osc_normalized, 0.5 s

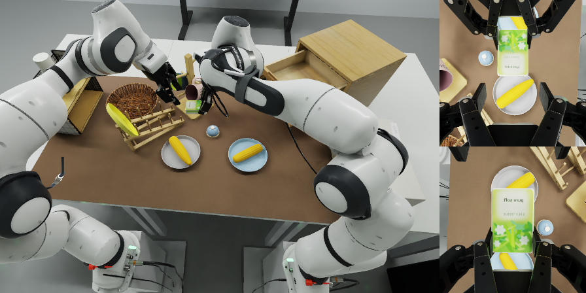R 462 59 327, -6 33 -94, 100 6 -4, 50. L 458 140 383, 2 -42 -91, -100 -6 0, 71. Camera -143 -47 998, 54 3 -84, 7 -100 0

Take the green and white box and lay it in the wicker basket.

[0.001, 0.005, -0.001, 0.000, 0.000, 0.000, 0.77, 0.004, -0.143, -0.167, 0.000, 0.000, 0.000, -0.60]
